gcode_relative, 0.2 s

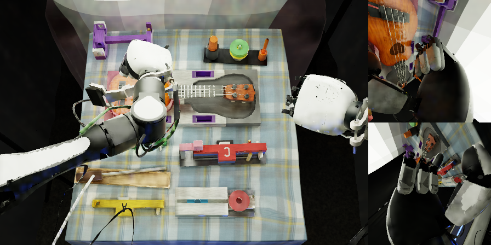R 434 -246 152, 0 0 -100, -50 -87 0, 42, tips 41 109 71, 45 45 84, 26 79 3, 39 82 -12, 57 74 -22. L 526 104 66, 1 -1 -100, 100 2 1, 85, tips 17 -128 83, 20 -20 91, 19 -76 14, 35 -76 4, 52 -75 -7. Camera 151 -9 869, 34 3 -94, 1 -100 -3

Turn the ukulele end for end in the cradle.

T1 G91 G1 X0.0 Y0.0 Z0.0 A0.0 B0.0 C0.0 S48.1
T2 G91 G1 X1.1 Y-1.7 Z-11.6 A0.0 B-0.1 C0.0 S91.0
